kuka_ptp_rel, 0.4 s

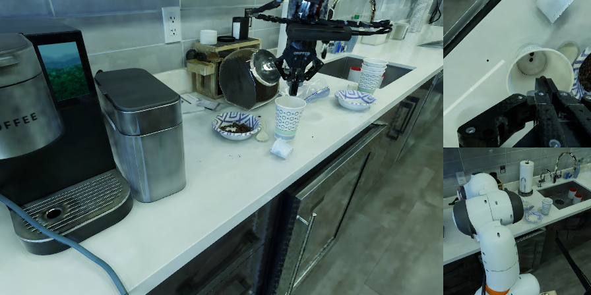R joints 7 13 -1 -110 1 122 33, 600 71 151, -2 0 -100, 46 89 -1, 7. Camera 91 566 404, 74 -40 -55, -46 -89 2

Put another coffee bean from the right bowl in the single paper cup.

PTP_REL {A1 0.51, A2 0.10, A3 -0.47, A4 0.23, A5 -0.13, A6 -0.25, A7 0.20}
GRIP(0.2)
